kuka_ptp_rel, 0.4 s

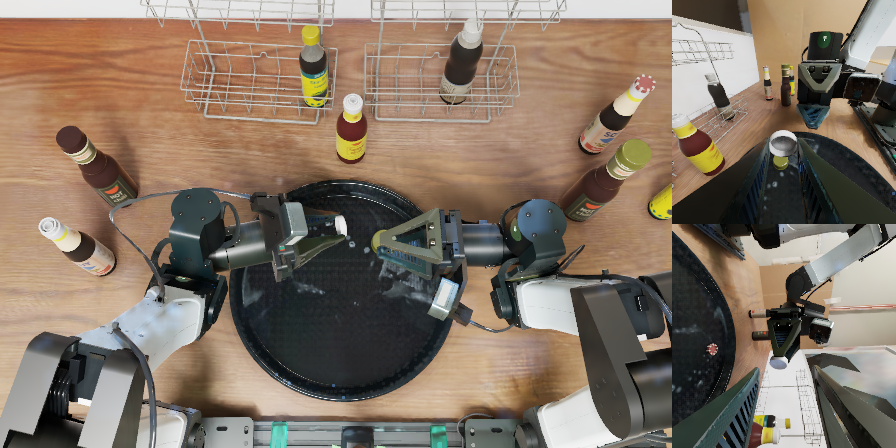R joints 11 98 24 76 -80 -87, 248 -34 194, -1 100 0, 2 0 100, 53. L joints -13 85 24 45 62 16, 276 38 184, 25 -96 -14, -97 -25 -3, 29. Camera 28 30 896, 34 1 -94, 0 -100 0

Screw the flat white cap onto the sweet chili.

R: PTP_REL {A1 -0.05, A2 -0.63, A3 0.13, A4 -1.48, A5 -0.19, A6 -0.65}
R: GRIP(52.6)
L: PTP_REL {A1 -2.70, A2 10.05, A3 1.79, A4 24.18, A5 2.46, A6 -12.61}
L: GRIP(26.3)
